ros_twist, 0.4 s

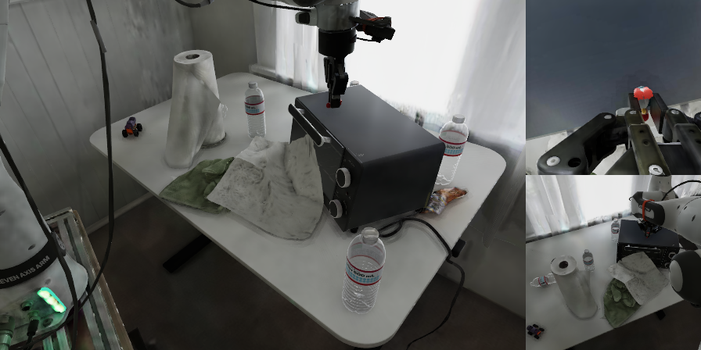R 691 -56 257, 2 -1 -100, -52 -86 0, 17. Camera 144 -592 626, 42 67 -61, 82 -57 -6

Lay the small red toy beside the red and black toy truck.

twist: {linear: {x: -0.001, y: -0.002, z: -0.002}, angular: {x: 0.00, y: 0.00, z: 0.00}}
gripper: {position: 0.000}
